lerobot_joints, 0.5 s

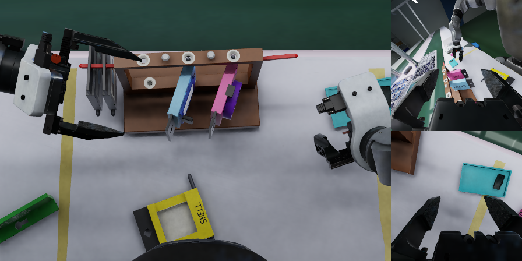R joints -79 -88 90 -19 112 36 -21, 266 -201 44, 39 11 -91, 31 -95 2, 81. L joints -74 74 -70 20 -74 -34 -84, 265 92 222, -15 -95 -26, -88 25 -41, 82. Camera 87 5 847, 22 1 -98, 0 -100 -1
{"right_j1.pos": -78.8, "right_j2.pos": -88.0, "right_j3.pos": 89.8, "right_j4.pos": -18.9, "right_j5.pos": 112.1, "right_j6.pos": 35.8, "right_j7.pos": -21.3, "right_grip.pos": 99, "left_j1.pos": -74.2, "left_j2.pos": 73.7, "left_j3.pos": -69.9, "left_j4.pos": 19.9, "left_j5.pos": -74.2, "left_j6.pos": -33.9, "left_j7.pos": -84.2, "left_grip.pos": 99}

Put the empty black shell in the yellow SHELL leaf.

{"right_j1.pos": -73.4, "right_j2.pos": -88.6, "right_j3.pos": 87.1, "right_j4.pos": -7.2, "right_j5.pos": 111.7, "right_j6.pos": 31.2, "right_j7.pos": -16.5, "right_grip.pos": 100, "left_j1.pos": -74.2, "left_j2.pos": 73.7, "left_j3.pos": -69.9, "left_j4.pos": 19.9, "left_j5.pos": -74.2, "left_j6.pos": -33.9, "left_j7.pos": -84.2, "left_grip.pos": 100}
